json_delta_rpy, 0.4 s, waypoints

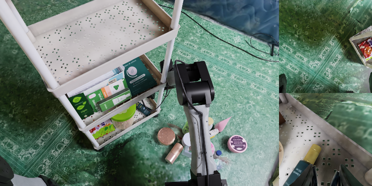R 462 -40 97, 10 87 -48, 97 -18 -13, 31. L 269 395 489, 46 -1 -89, 2 -100 2, 98. Camera -35 -34 945, 49 -2 -87, -4 -100 0

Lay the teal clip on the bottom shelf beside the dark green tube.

{"right": {"position": {"x": 1.8, "y": 2.9, "z": -12.0}, "rotation": {"roll": 1.6, "pitch": -2.8, "yaw": 1.4}, "grip": 0.28}, "left": {"position": {"x": 0.0, "y": 0.0, "z": 0.2}}}
